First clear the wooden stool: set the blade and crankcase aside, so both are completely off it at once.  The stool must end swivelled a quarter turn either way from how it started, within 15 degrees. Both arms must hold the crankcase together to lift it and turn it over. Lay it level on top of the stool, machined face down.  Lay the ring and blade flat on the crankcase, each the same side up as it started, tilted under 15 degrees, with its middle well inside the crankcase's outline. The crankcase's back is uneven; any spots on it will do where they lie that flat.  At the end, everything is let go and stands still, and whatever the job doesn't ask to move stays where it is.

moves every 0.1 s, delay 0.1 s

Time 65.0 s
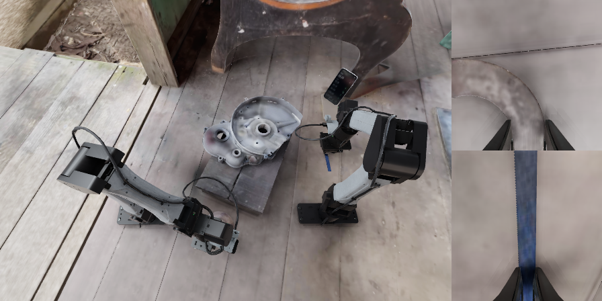C562 R603714367500600508600500502012 L495714280525597492469500405025

R495477502 L495438492499495501490
R493467504502497500500 L502420494499491498490
R490461505503496500500 L506412503499487497490
R489461502502496500500 L502415512500485499490
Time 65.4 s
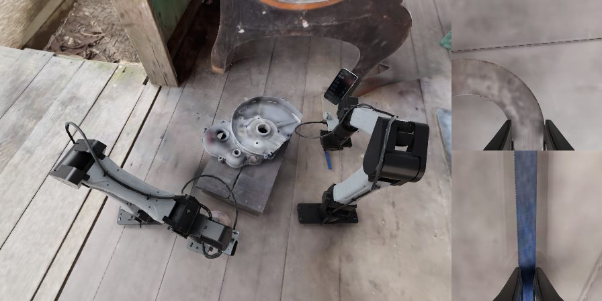C562 R602709368500600509600500504012 L494698277523597491472498404025

R487463498500496501500 L503427531501480502490
R487464497499496501500 L507434546502476503490
R487463497499496501500 L514443559502471503490
R487462496500496501500 L518450563502471504490
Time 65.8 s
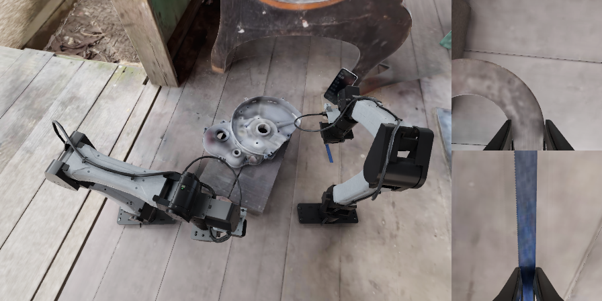C562 R599700370499599510600500509012 L500676285524597495492496400025

R487462495500496501500 L522459566502470503490
R486462495500496501500 L524465567501470502490
R486462496500496501500 L526475569502470500490
R486462495500497501500 L528482571502470500490
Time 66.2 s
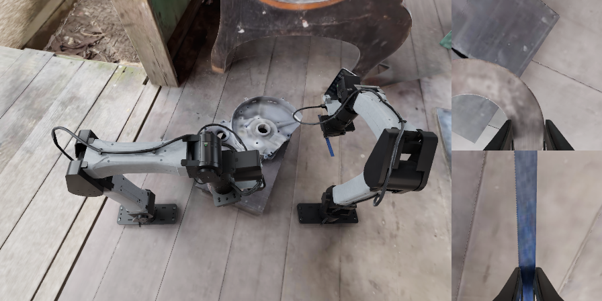C562 R596690372499599511599500514012 L510666306519598502526497403025

R487462494500497501500 L530489570502472499490
R487462494500497501500 L531492570503474499490
R488462494500497501500 L530494569504476498490
R488463494500496501500 L530495568505478498490
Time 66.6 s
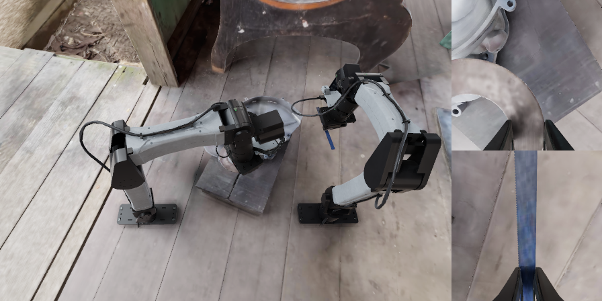C562 R592680373498599512598500517012 L522667328514599505553497415025

R489467493499497501500 L526495562505480498490
R489471492498497501500 L523494556505482498490
R491480492498498501500 L514492540505486498490
R494487492497498500500 L508489528505490498490
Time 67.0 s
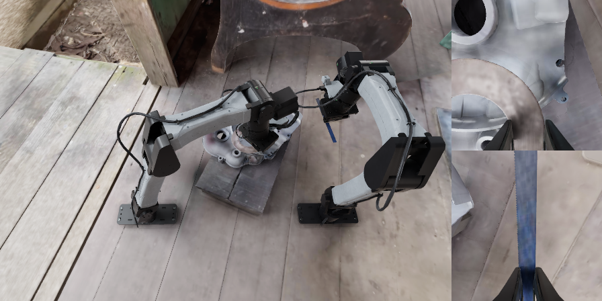C562 R589670374498599514598499521012 L533670347512599508569498427025

R496493493 L501486515505494499490
R497494495 L499484510505496499490
R498495496 L498485508505497498490
R498495497 L498487508505497498490
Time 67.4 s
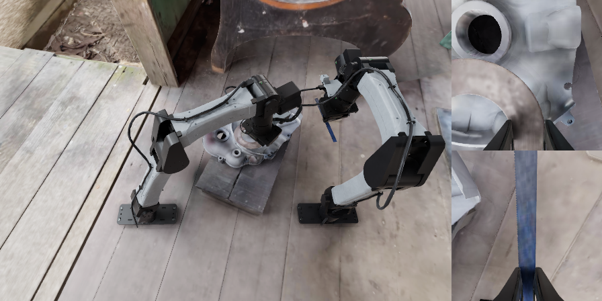C562 R588669373498599511598500522012 L535670350511599509572498430025

R498494497 L499487508505497498490
R498494498 L499488508505497498490
R499495498 L500488508504498498490
R500497499 L500489506503499498490
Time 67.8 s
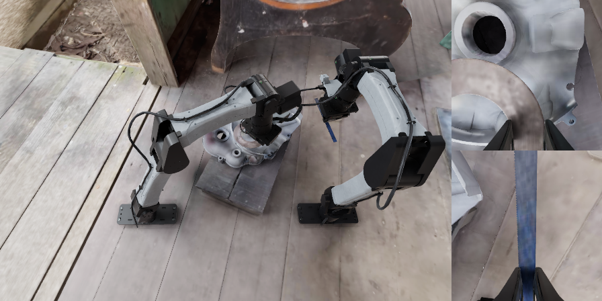C562 R588668373498599511598500522012 L535669351511599511573499431025

R500498499 L500492503
L499497501
hold
hold
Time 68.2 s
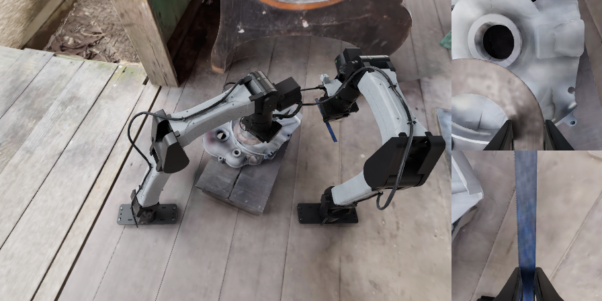C562 R588668372498599511598500522012 L535668352512598513573500432025

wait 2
L500502499
L500506499
L500514499
L502518500
L504516501502500497490
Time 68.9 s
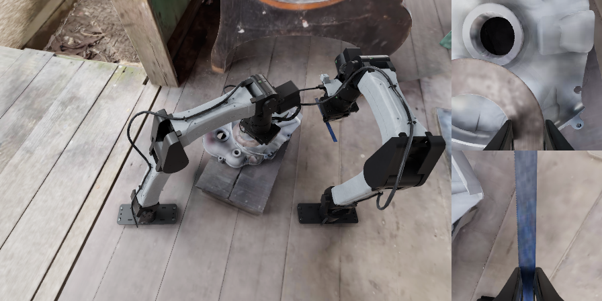C562 R588667372498599511598500522012 L534672352509599511573501432025

L506512502503500496490
L507506503503500495490
L507501503503500495490
L507497502502500495490
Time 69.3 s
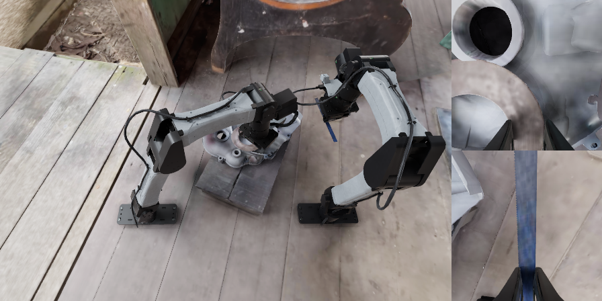C562 R588667372498599511598500522012 L533677352509599511573501432025

L505497501502500496490
L504497500501500497490
L503497499
L502497499
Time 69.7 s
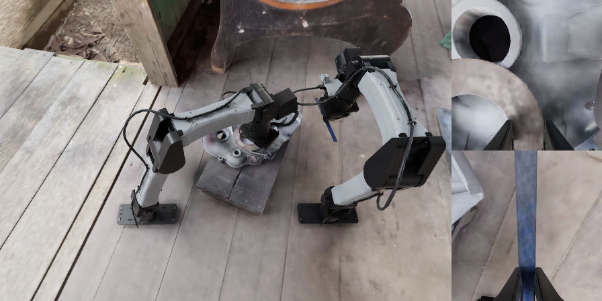C562 R588667372498599511598500522012 L534677352511599512574501432025

L502498499
L502498499
L502498499
hold
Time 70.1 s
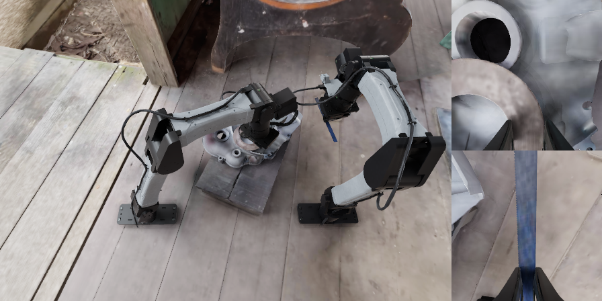C562 R588667372497599511598500522012 L535677353512598513574500432025

hold
hold
L500500499500500500518
L500500499500500500518
L500498499500500500513
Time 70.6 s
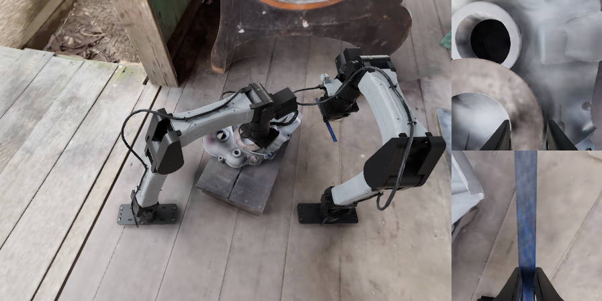C562 R587667372497599511598500522012 L535676353513598513574500433034

L499497500
L499488500
L499478499
L497472499
